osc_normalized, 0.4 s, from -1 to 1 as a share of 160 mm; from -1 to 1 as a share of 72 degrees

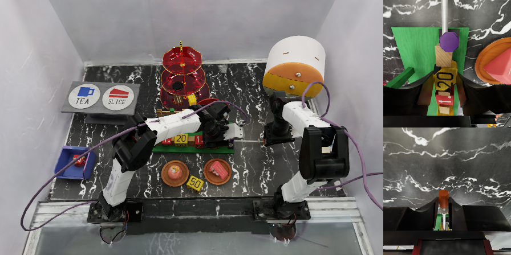R 262 -294 49, -2 -18 -98, -100 4 1, 20. L 271 -70 39, 8 -40 -91, -100 3 -10, 44. Camera -189 3 940, 51 1 -86, -1 -100 -2

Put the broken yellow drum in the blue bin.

[0.000, 0.000, 0.000, 0.000, 0.000, 0.000, 0.83, -0.068, 0.295, 0.304, -0.046, -0.017, 0.129, 0.30]
